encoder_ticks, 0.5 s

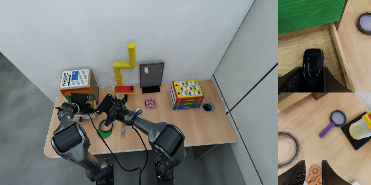R joints 44 90 -59 -18 38 5, 287 93 128, 45 21 -87, 75 -62 24, 23. L joints 27 97 -53 -35 33 68, 353 269 72, 49 -11 -87, -21 -98 1, 29. Camera -118 -34 916, 55 -2 -83, -7 -100 -2
2548,3074,1375,1845,2475,2110,23,2360,3147,1448,1645,2422,2817,29

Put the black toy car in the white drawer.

2548,3074,1375,1845,2475,2110,23,2354,3150,1451,1638,2415,2822,44
